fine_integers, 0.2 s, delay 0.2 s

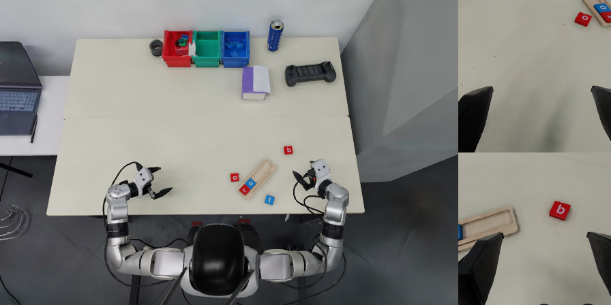R 319 -276 115, 69 48 -55, 52 -85 -9, 72. L 272 221 102, 44 -75 -50, -84 -54 7, 83. Camera 46 -23 1127, 31 1 -95, 2 -100 -1
31927,-27550,11456,-24240,-6223,-12667,7182,27198,22135,10188,20721,-10854,11441,8280

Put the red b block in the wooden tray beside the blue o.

40027,-24904,5693,-27711,-3037,-11248,5414,27198,22136,10188,20721,-10854,11441,8280
